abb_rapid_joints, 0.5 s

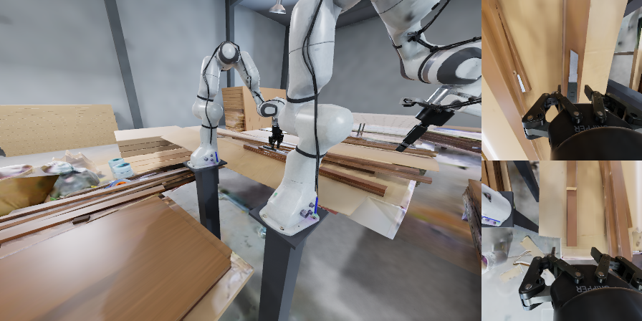R joints -20 -11 -17 -137 15 115 45, 367 -537 565, 2 34 -94, 100 -2 1, 87. L joints 2 11 -31 -141 11 149 -126, 416 94 414, 0 0 -100, -100 3 0, 60. Camera -492 -571 737, 61 71 -36, 76 -65 1
T_ROB_R: MoveAbsJ [-20.3,-10.6,-17.4,-137.3,14.7,115.4,45.5], vmax, fine, tool0;
T_ROB_R: g_MoveTo 86.8;
T_ROB_L: MoveAbsJ [2.3,11.1,-30.6,-140.9,10.8,149.4,-126.2], vmax, fine, tool0;
T_ROB_L: g_MoveTo 60.1;

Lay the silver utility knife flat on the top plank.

T_ROB_R: g_MoveTo 86.9;
T_ROB_L: MoveAbsJ [3.3,-0.4,-32.8,-140.4,-0.8,139.4,-118.0], vmax, fine, tool0;
T_ROB_L: g_MoveTo 61.3;
